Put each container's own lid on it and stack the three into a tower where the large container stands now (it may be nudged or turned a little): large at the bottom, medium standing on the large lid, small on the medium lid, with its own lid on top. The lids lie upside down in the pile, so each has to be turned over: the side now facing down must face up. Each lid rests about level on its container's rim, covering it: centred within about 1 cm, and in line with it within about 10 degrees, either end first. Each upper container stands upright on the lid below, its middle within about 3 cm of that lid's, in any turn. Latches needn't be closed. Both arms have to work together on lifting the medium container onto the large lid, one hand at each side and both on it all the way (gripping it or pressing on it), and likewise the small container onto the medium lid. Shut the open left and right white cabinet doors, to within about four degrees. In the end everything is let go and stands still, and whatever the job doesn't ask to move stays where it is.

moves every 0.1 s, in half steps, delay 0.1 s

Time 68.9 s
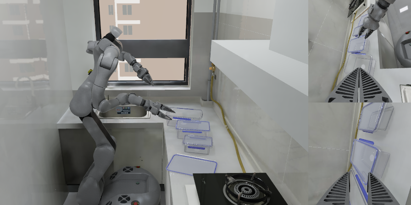C520 R534704730590543507458589481055e398652667 L495665802564560452428569491000e368578828 E500544

R504510354422476473517e486490396
R502514350420476473524e483482400
R492520356422476475517
R496520354420476475525
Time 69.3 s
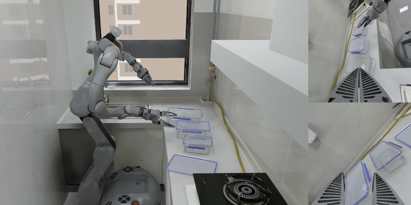C520 R536703701597524502484571432085e397651647 L495665802564560452428569491000e368578828 E500544

R502514350420478473518
R508516354420476479523
R512520360420476487515e513462414
R518528368416478501508e513448408
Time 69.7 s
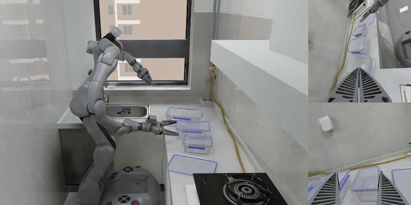C520 R538704673599509510507525404115e401645628 L495665802564560452428569491000e368578828 E500544

R516542380416480511500
R524544390412484521500
R532546392410488529500
R533546402407488537500
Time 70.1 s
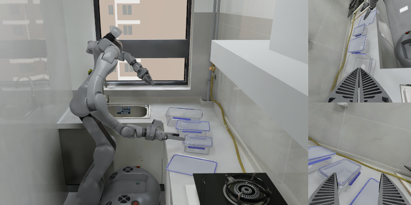C520 R545713647595528512522462410119e408632609 L495665802564560452428569491000e368578828 E500544

R537548407405490541500
R545544405405492543500
R553540399401492543500
R551528405407494539500e580554531
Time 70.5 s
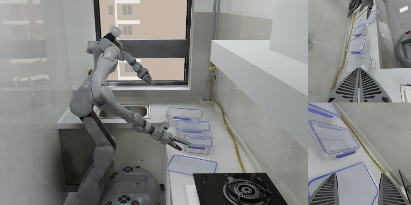C520 R548723634586551498540431439119e418625601 L495665802564560452428569491000e368578828 E500544

R555514407418498533500e587562541
R547500429442502521500e573548535
R547482455466504510500
R524488480486502504500
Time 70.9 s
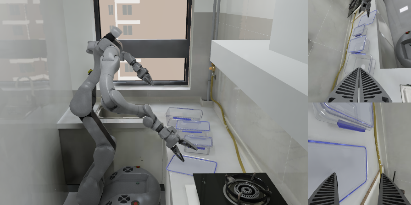C520 R554728621575561475557421476119e430633606 L495665802564560452428569491000e368578828 E500544

R512490490
R500498492
R498500492
R498500492
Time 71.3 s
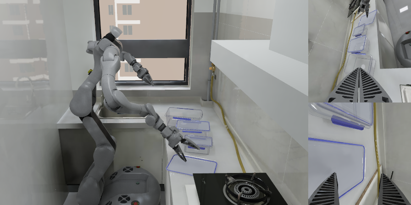C520 R557727620574561473557421478119e433634607 L495665802564560452428569491000e368578828 E500544

R498500494
hold
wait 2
R500504498
R502508500
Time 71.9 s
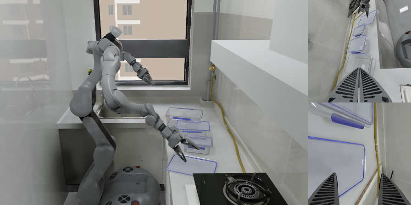C520 R556727618574561472557421478119e433634608 L495665802564560452428569491000e368578828 E500544

R508516504
R512522506
R512524508
R510522510
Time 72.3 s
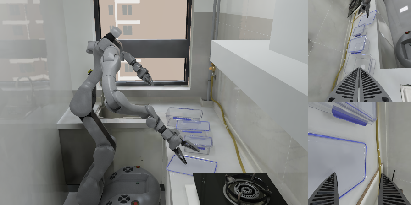C520 R557730617574561471557421478119e434636609 L495665802564560452428569491000e368578828 E500544

R506518510
R504516510
R482516504502496500500
R500500500500500500500 B500500500
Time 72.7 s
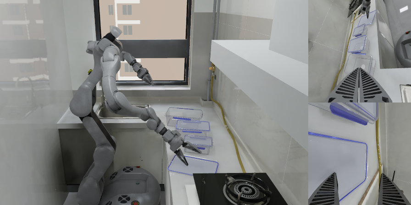C520 R559732617575560471556420479119e434637610 L495665802564560452428569491000e368578828 E500544

R500500500
hold
R498500504
hold
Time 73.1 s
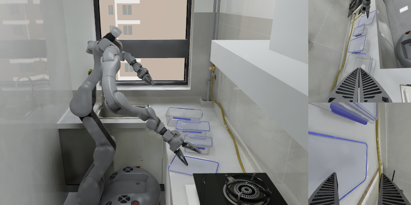C520 R559732617575560471556420479119e434637610 L495665802564560452428569491000e368578828 E500544

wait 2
R498504500
R498502500
R496504500500498500500
R492504500
R488508500502496500500
R482512500504494500500
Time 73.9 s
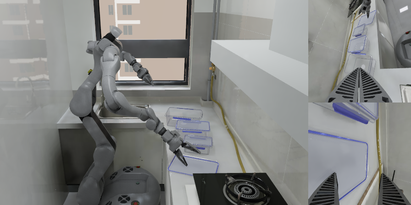C520 R558732616575560471556420480119e433636609 L495665802564560452428569491000e368578828 E500544

R470514496504492502500
R458518491502492504500
R446518485502492504500
R436518481502492504500
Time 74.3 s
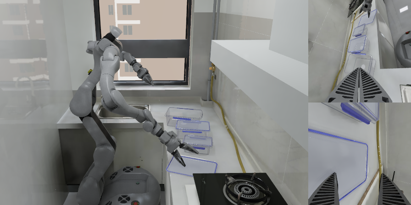C520 R553732614577559477556419481119e428631605 L495665802564560452428569491000e368578828 E500544

R430518479500492504500
R432518479500492504500
R440518483502494506496
R448518485502496506500
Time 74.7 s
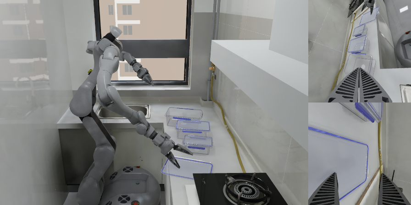C520 R543732610578559481557419485116e423624600 L495665802564560452428569491000e368578828 E500544

R458500493500500504460e474480492
R464484500500502502460e474482492
R438482527496514496460
R417486547492526490467
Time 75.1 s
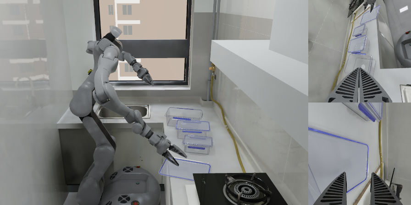C520 R536728610578558476555418484061e417625602 L495665802564560452428569491000e368578828 E500544

R399502581492538484476
R389514598490544480495
R382524610490548478500
R383526608490548478500e406588767
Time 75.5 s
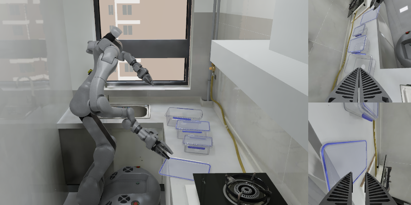C520 R519727622577544453539410479035e405641622 L495665802564560452428569491000e368578828 E500544

R395532601492542484500e430544757
R401540593496540486500e459504753
R437544573500526492500
R465548556504514496500
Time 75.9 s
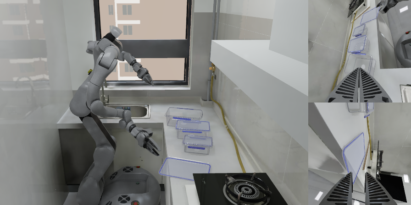C520 R502732636566531431522405478035e394651666 L495665802564560452428569491000e368578828 E500544

R496526526502506496500
R506518518
R512504506e510496528
R512498504e504494524
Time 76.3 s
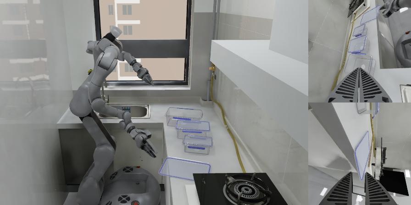C520 R500737640563530428519404477035e396649679 L495665802564560452428569491000e368578828 E500544

R500504510
R502500506
R504498504
R504498504
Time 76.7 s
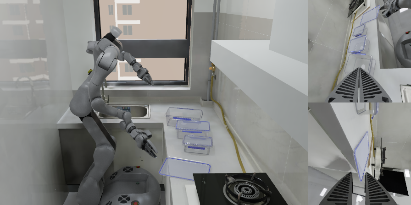C520 R499738641563531429519405476035e396649681 L495665802564560452428569491000e368578828 E500544

R502498502
hold
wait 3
R506506502500504500500
R510512502500506502500
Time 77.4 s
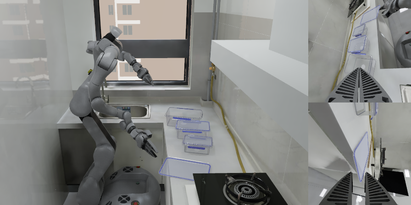C520 R499738641563530428519405476035e397649682 L495665802564560452428569491000e368578828 E500544

R526526502504512502500
R536536498506516504500e579502557
R550530487504514502500e581502549
R550528483506512502500
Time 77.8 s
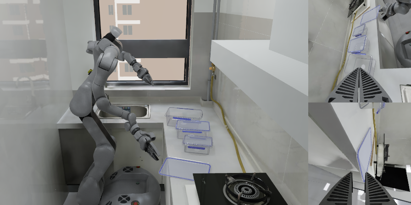C520 R503743639556533424520406474035e407650688 L495665802564560452428569491000e368578828 E500544

R557512459504506500500
R555502445
R539496447498502500491
R527496460498502500491
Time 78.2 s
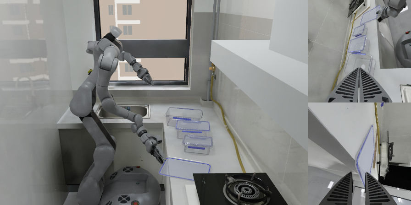C520 R513746632553535423519406470033e415652688 L495665802564560452428569491000e368578828 E500544

R512498482500500500478
R502498490500500502484
R496488496498500502485e496496510
R494482500496500500487e490494514
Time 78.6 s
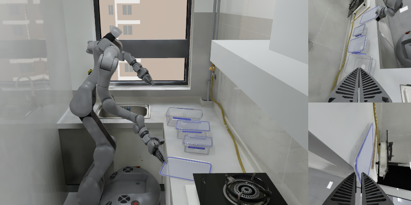C520 R516744628553534423518406471014e416653686 L495665802564560452428569491000e368578828 E500544

R486450504496502496488
R488414504494500494489
R486404520502496486490
R486406536512492480492
